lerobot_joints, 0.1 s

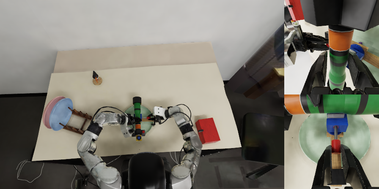R joints -54 -39 42 32 26 6 68, 328 -44 68, 2 82 -58, 100 -3 0, 15. L joints -69 53 -57 19 26 -57 -31, 300 27 104, 14 -73 -67, -2 68 -74, 30. Camera 29 24 1023, 43 -3 -90, -3 -100 1
{"right_j1.pos": -54.4, "right_j2.pos": -38.9, "right_j3.pos": 41.8, "right_j4.pos": 31.8, "right_j5.pos": 26.4, "right_j6.pos": 5.9, "right_j7.pos": 67.6, "right_grip.pos": 17, "left_j1.pos": -68.5, "left_j2.pos": 53.3, "left_j3.pos": -57.0, "left_j4.pos": 18.7, "left_j5.pos": 25.9, "left_j6.pos": -56.5, "left_j7.pos": -30.6, "left_grip.pos": 36}

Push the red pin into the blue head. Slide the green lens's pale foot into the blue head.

{"right_j1.pos": -55.2, "right_j2.pos": -37.0, "right_j3.pos": 42.3, "right_j4.pos": 30.0, "right_j5.pos": 26.1, "right_j6.pos": 7.9, "right_j7.pos": 65.7, "right_grip.pos": 0, "left_j1.pos": -68.3, "left_j2.pos": 53.4, "left_j3.pos": -56.9, "left_j4.pos": 18.3, "left_j5.pos": 25.9, "left_j6.pos": -56.4, "left_j7.pos": -30.5, "left_grip.pos": 0}
